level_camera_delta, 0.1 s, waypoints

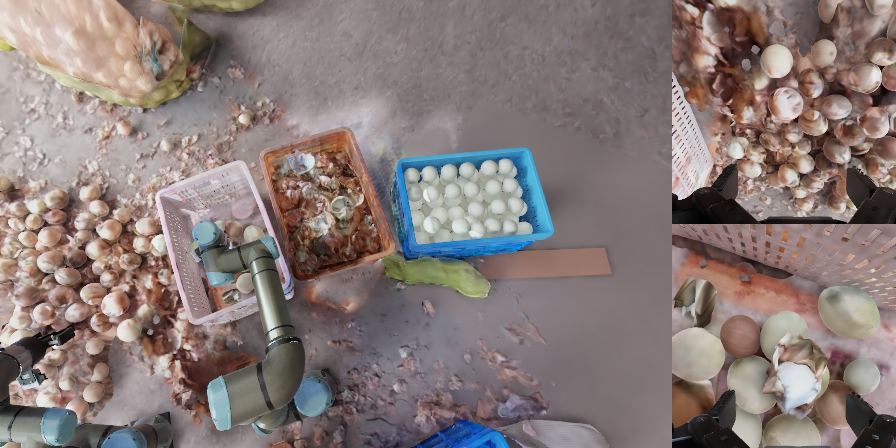R -400 1418 368, -9 99 10, -62 -13 77, 87. L -803 1192 65, -11 89 45, -97 1 -25, 88. Camera 1612, 1 95 31, 100 -1 0

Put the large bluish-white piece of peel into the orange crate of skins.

R485540503499499499499
